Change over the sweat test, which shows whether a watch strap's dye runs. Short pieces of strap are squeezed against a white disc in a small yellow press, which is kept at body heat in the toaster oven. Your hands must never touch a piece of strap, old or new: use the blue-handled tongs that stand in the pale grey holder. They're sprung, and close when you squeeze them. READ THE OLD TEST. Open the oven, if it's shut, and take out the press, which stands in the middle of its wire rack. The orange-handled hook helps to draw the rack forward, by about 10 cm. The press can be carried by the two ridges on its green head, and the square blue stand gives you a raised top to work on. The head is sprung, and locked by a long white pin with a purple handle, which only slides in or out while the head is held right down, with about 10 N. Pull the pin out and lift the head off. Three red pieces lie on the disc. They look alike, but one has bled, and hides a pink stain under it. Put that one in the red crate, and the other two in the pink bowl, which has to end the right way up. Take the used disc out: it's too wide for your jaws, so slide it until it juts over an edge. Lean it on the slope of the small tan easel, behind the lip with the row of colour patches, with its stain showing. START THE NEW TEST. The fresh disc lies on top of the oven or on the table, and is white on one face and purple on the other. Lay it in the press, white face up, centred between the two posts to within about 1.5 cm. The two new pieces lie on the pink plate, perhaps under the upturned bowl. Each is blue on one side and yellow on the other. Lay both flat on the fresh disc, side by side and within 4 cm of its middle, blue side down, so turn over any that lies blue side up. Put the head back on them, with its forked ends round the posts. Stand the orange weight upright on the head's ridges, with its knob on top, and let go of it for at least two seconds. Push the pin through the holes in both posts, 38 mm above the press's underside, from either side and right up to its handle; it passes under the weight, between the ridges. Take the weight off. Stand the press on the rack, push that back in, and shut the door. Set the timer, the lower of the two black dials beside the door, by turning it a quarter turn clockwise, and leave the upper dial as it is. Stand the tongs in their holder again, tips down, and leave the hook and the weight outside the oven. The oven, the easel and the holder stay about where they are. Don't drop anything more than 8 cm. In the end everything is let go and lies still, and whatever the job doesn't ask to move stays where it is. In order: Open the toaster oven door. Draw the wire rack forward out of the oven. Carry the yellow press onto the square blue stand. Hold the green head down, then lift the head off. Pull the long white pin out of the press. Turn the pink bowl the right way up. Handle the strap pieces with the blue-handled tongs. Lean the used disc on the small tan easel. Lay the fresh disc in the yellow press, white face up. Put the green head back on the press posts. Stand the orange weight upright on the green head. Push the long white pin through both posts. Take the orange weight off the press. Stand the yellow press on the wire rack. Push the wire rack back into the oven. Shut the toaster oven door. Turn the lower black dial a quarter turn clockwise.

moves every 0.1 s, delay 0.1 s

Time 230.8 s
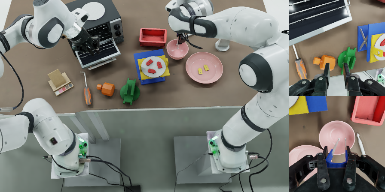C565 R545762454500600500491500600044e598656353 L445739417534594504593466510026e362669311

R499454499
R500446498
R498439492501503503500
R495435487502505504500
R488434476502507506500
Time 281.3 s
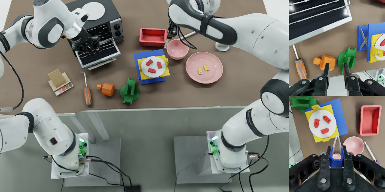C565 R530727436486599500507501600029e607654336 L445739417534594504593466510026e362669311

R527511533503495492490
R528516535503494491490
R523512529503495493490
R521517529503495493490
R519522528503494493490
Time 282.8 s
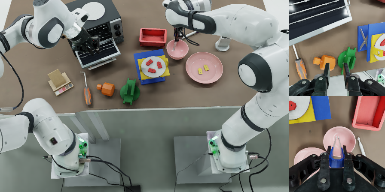C565 R541759453498600496491504600029e597657354 L445739417534594504593466510026e362669311

R509506504505500498490
R509506504505500498490
R508506504505500498490
R508506504504499498490
R508505505504499498490
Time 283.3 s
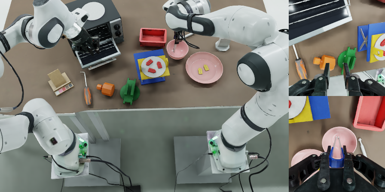C565 R541763453498600496492504600029e597657355 L445739417534594504593466510026e362669311

R508505505504499498490
R508503505505500498490
R508500505505500498490
R508497504505500498490
R508495504504500498515
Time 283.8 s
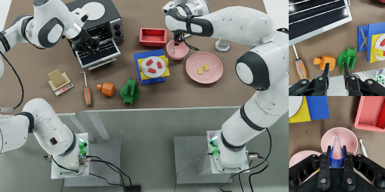C565 R541765453498600496491504600029e596657356 L445739417534594504593466510026e362669311

R508495504504500498515
R508495504504500498515
R507495503504500498509
R504495500503500499500
R502495497
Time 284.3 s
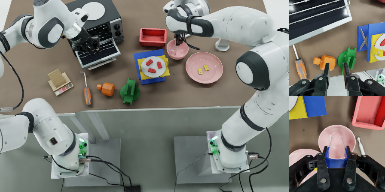C565 R543765455500600499490501600044e596657356 L445739417534594504593466510026e362669311

R501495496
R500496496
R500498497
hold
hold
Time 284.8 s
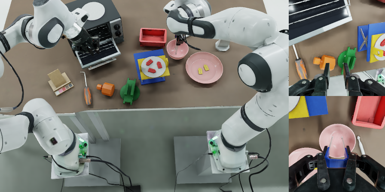C565 R543764454500600500491500600044e597657354 L445739417534594504593466510026e362669311

R500501502
R500501502
R499501502
R499501502
R499501502
R499501501
R499501501
R499501501
R499501501
R499501501
R499501501
R499501502
R499501502
R499485502
R499470502
R499455501
R501445497
R499435490499503501500
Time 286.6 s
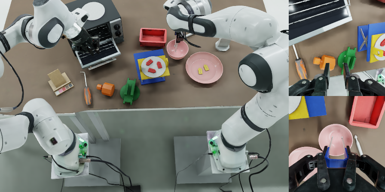C565 R542756455500600501491499600044e598656352 L445739417534594504593466510026e362669311

R496429484500505503500
R489428473500508505500
R483430464500509507500
R475439452499510508500
R468446443499511510500
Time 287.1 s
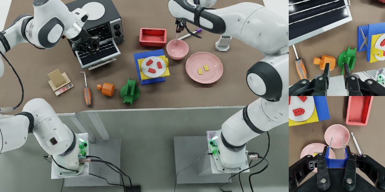C565 R539732450497600504500496600044e602655344 L445739417534594504593466510026e362669311

R466461441498510510500
R468473441498509510500
R472484443497507509500
R474494443497507509500
R474499444497507509500
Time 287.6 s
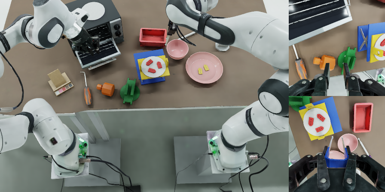C565 R528722435490599506511495599044e607654334 L445739417534594504593466510026e362669311

R474502445498507509500
R474509448498508510500
R476516450498508510500
R478520453498507510500
R486515463498505508500
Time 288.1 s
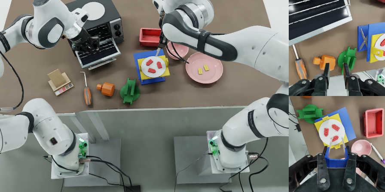C565 R517726418483598507521497598044e610654326 L445739417534594504593466510026e362669311

R492517471498504507500
R495517477498504507500
R496519480498503507500
R496517481498503506500
R497514483498502505500
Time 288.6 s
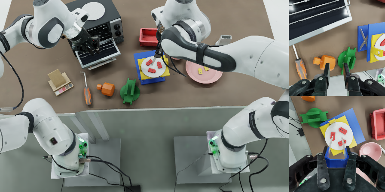C565 R515734413481598507525498597044e612655323 L445739417534594504593466510026e362669311

R498510485498501505500
R498507486499501505500
R498506487498501505500
R498505487498501505500
R498505487498501505500
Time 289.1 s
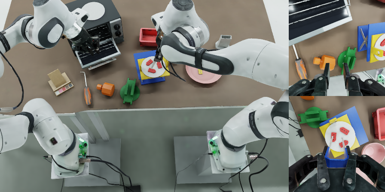C565 R515739412481598508525497597044e612655323 L445739417534594504593466510026e362669311

R497505488498500505500
R497502488498500504500
R497500488498500504500
R497498489498500504500
R497497489498500505500
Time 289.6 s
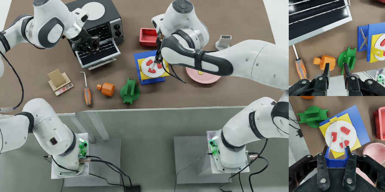C565 R515740412480598508525497597044e612655323 L445739417534594504593466510026e362669311

R497497489498500505500
R497497489498500505500
R499497491499500503500
R501497493
R502497496
R502498498
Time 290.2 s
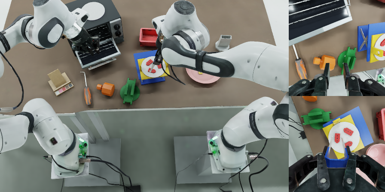C565 R514740410478597506526500596044e613655322 L445739417534594504593466510026e362669311

hold
hold
R499501502
R499501502
R498501501
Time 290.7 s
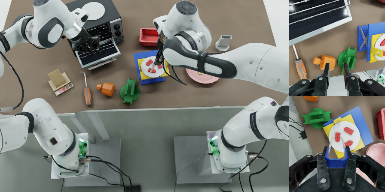C565 R515739409477597507526500597044e614655320 L445739417534594504593466510026e362669311

R498501501
R498501501
R499501501
R499501502
R502501501500503500500
R506501500500505500500
R506501500500505500500
R505501500500505500500
R504504500500504500500
R504507500500504500500
R503511500500504500500
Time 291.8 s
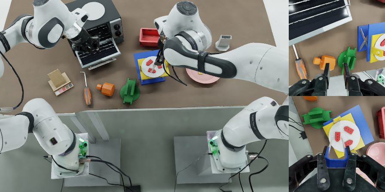C565 R516741409477597506527500596044e614655320 L445739417534594504593466510026e362669311

R503513500500504500500
R502510500500504500500
R501506500500503500500
R500503500500503500500
hold
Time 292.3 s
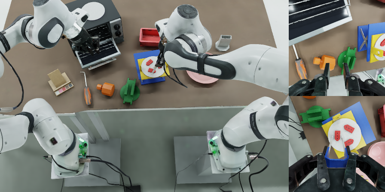C565 R517744409477597506528500596044e614655320 L445739417534594504593466510026e362669311

R499501501500503500460
R499501501500503500460
R500501500500503500460
R500501500500502500463
R500501500500501500463
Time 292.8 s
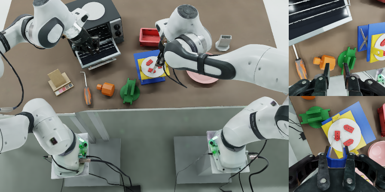C565 R517744409477597507530500595037e614655320 L445739417534594504593466510026e362669311

R500501500501500500463
hold
hold
hold
hold
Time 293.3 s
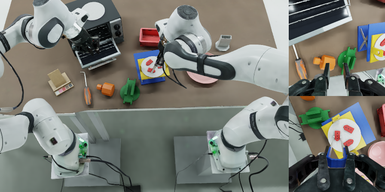C565 R516744409477597507530500595037e614655320 L445739417534594504593466510026e362669311

R502487500
R502473500
R504457503500498499490
R507443506500496498490
R518439522501489495490
R530441538502482492490
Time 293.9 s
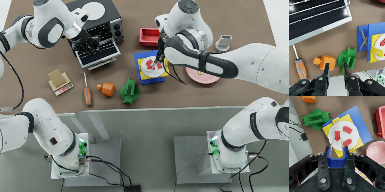C565 R516736410476597507529500596037e614656320 L445739417534594504593466510026e362669311

R538458548502479490490
R538473552501480490490
R534487553501481490490
R524495542500485491490
R523500541500485491490
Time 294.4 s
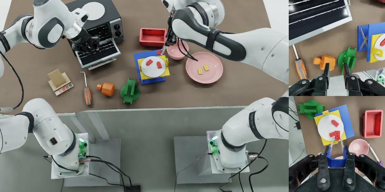C565 R527723425481598505507496600037e613655325 L445739417534594504593466510026e362669311

R526503541500484490490
R531505545500483490490
R527503538500486491490
R527508538500486491490
R526514537500484491490
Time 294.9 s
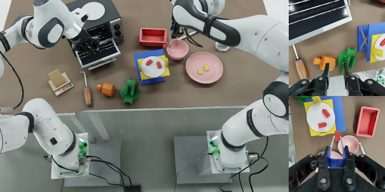C565 R533726436485599503493496600037e609654333 L445739417534594504593466510026e362669311

R529519539500483490490
R525515534500486491490
R522520533500486491490
R520525532500484491490
R521531533501482491490
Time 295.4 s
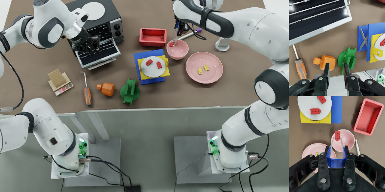C565 R540736445492600500475498597037e605654341 L445739417534594504593466510026e362669311

R518525530501486492490
R516530526501487493490
R514533522501488493490
R513530518501489494490
R512531514501492494490
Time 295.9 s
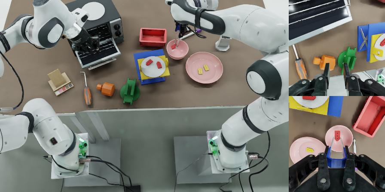C565 R543748451496600499462500593037e601655348 L445739417534594504593466510026e362669311

R512528511501494495490
R512525509502495495490
R512516508502496496490
R512513508502496496490
R511511508502496496490
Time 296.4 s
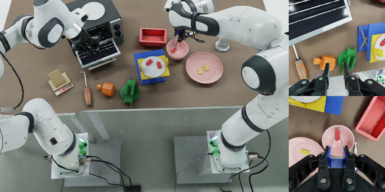C565 R543757452497600498461500592037e599656351 L445739417534594504593466510026e362669311

R511511508502496496490
R511512508502496496490
R510512508502496496490
R510511508502496496490
R510510508501496496490
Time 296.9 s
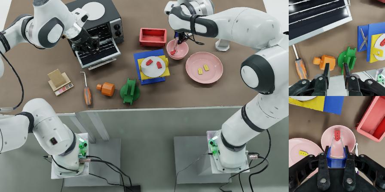C565 R543761452496600499461500592037e599656352 L445739417534594504593466510026e362669311

R510508508501496496490
R510505508502496496490
R510503508502496496490
R510501508502496496514
R510500508502496496507
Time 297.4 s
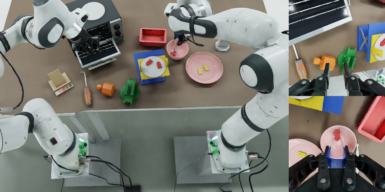C565 R543763452497600498461500592037e598656353 L445739417534594504593466510026e362669311

R510500508502496496507
R510500508502496496500
R508500507501496497500
R504500505500497498500
R501500503
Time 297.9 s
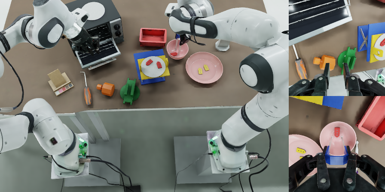C565 R546763454499600500458500591044e598656353 L445739417534594504593466510026e362669311

R499500502
R497499502
R497499502
R498499501
hold
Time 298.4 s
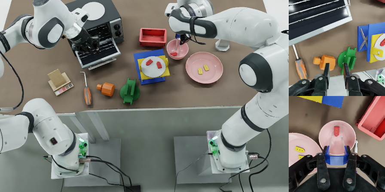C565 R545764454500600500457500590044e598656354 L445739417534594504593466510026e362669311

hold
R501499498
R501499498
R501499498
hold
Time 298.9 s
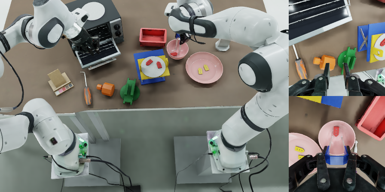C565 R545764455500600500457500590044e598657354 L445739417534594504593466510026e362669311

hold
hold
R500484499
R500468499
R500454499
R500445498501501501500
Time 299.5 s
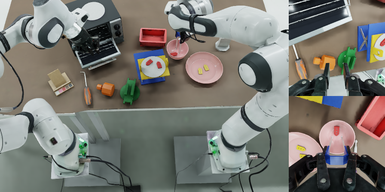C565 R545760455501600499457501590044e598656354 L445739417534594504593466510026e362669311

R497438491502506502500
R495434486502511504500
R487434474502516506500
R479436465502520507500
R469444452501522509500
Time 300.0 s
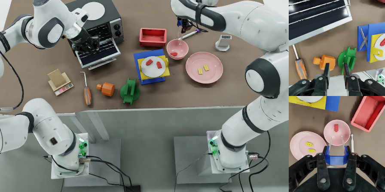C565 R544735452498600501468498595044e602655346 L445739417534594504593466510026e362669311

R463452444501523511500
R463467443500521511500
R467480444499519510500
R471490445499517509500
R472499446498516509500
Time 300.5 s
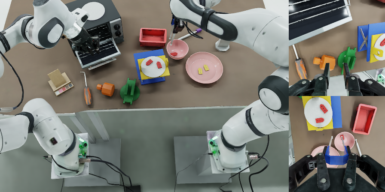C565 R532721436490599504492495600044e608654334 L445739417534594504593466510026e362669311

R472504447499516509500
R472507449499516509500
R473515451500517510500
R474521453500517510500
R476525456500517510500
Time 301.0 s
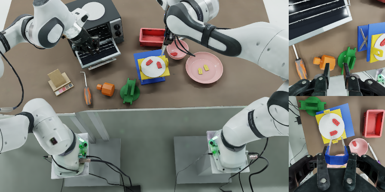C565 R523722421486599504509498600044e611654327 L445739417534594504593466510026e362669311

R484520467500513509500
R490523475500511508500
R494524482500509507500
R495525485500508506500
R495523486501507506500
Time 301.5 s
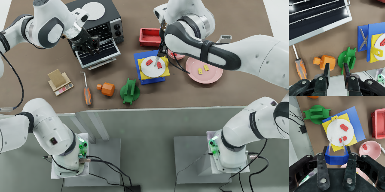C565 R518731412481598505521500598044e613655322 L445739417534594504593466510026e362669311

R496519487501506505500
R497516489501505505500
R498513490501504505500
R498512491501504505500
R498511491501503505500
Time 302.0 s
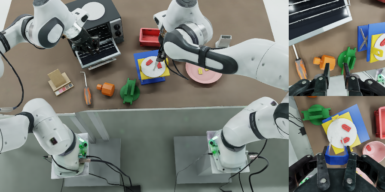C565 R518736411480598505523500597044e613655322 L445739417534594504593466510026e362669311

R498511491501503505500
R498510491501503504500
R498508492501503504500
R497505492501503504500
R497503493501503504500
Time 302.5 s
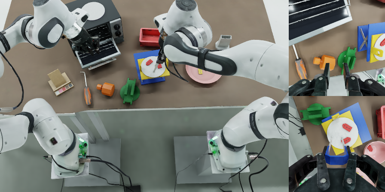C565 R518739411480598505523500597044e613655321 L445739417534594504593466510026e362669311

R497502493501503504500
R497502494501503505500
R498502494501503505500
R500502494501503503500
R502501495
R502499497
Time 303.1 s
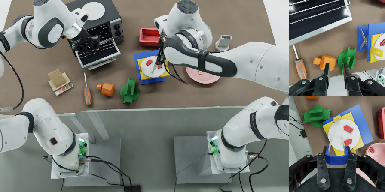C565 R517740409477597506525500597044e614655320 L445739417534594504593466510026e362669311

R502498499
R501499502
R501500503
R499501502
R499501501
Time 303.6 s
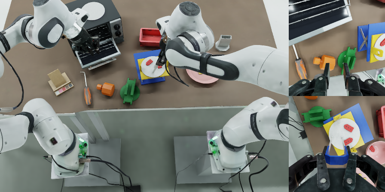C565 R518739409477597507526499596044e615656318 L445739417534594504593466510026e362669311

R498501501
R498501501
R498501501
R498501501
R498501501
R498486502501493497500
R497471503503486494500
R496457504505479490500
R497449506507476487500
R496447509507475486500
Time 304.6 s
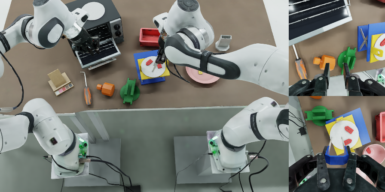C565 R516730408480598508512495599044e614656319 L445739417534594504593466510026e362669311

R494449511506475485500
R491452514505475484500
R489455516505475484500
R483463521504475484500
R479471524504475483500
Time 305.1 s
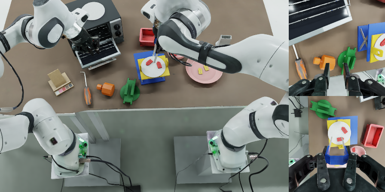C565 R513714409490599510484488598044e611655323 L445739417534594504593466510026e362669311

R477491526503475483500
R475508527503475483500
R480525525502475483500
R485536521502475483500
R491540517502475483500
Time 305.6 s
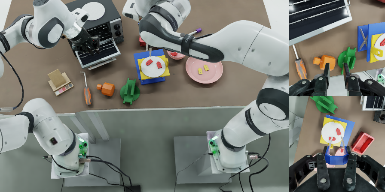C565 R504717415504599512451491587044e600654336 L445739417534594504593466510026e362669311

R494539514502476484500
R497526513503482488500
R499523512503486491500
R501520511503489493500
R503520510504490493500
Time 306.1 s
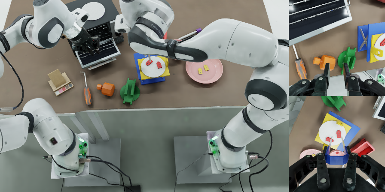C565 R502729416513598512435499576044e594655342 L445739417534594504593466510026e362669311

R503518509504492494500
R504517508504494495500
R504514508504495496500
R504512509504496496500
R505511509504496497500
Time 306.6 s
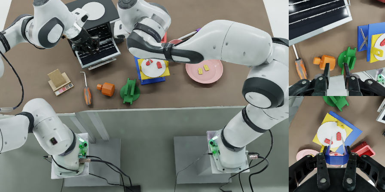C565 R501735416515598513431501573044e592656344 L445739417534594504593466510026e362669311

R504511509504496497500
R504511509504496497500
R505510509504497497500
R505507509504497497500
R505504509504497497500
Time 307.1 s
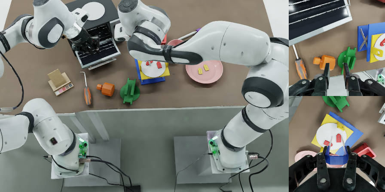C565 R501739416515598513431501572044e592656344 L445739417534594504593466510026e362669311

R505502509505497497500
R505501509505497497500
R505500509505497497500
R505500508504497497500
R503500506503498497500
